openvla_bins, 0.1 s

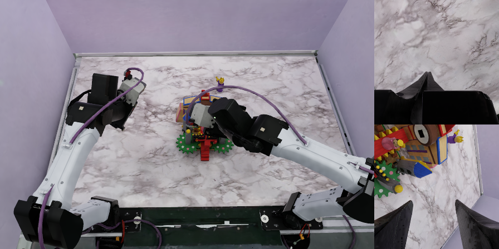R 125 -26 840, -23 -32 92, 28 -93 -26, 56. L -206 -23 865, 18 -13 98, 83 55 -8, 0. Camera 944, 0 -50 -87

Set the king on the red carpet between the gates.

128 120 133 122 125 140 170 125 128 127 129 127 125 0
